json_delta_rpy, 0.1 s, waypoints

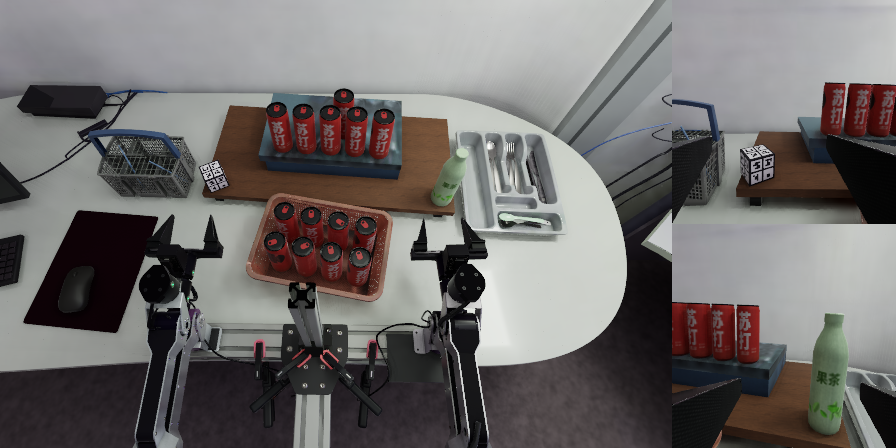R 241 -295 205, 100 1 -2, 1 -100 5, 89. L 236 291 217, 100 0 5, 0 -100 1, 89. Camera -158 -47 940, 47 0 -88, 1 -100 0

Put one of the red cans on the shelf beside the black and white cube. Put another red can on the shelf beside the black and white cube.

{"right": {"position": {"x": 0.2, "y": 4.2, "z": -1.3}, "rotation": {"roll": 0.4, "pitch": 1.4, "yaw": 1.9}, "grip": 0.84}, "left": {"position": {"x": -0.8, "y": -3.2, "z": -1.0}, "rotation": {"roll": 0.1, "pitch": 1.8, "yaw": 1.9}, "grip": 0.83}}
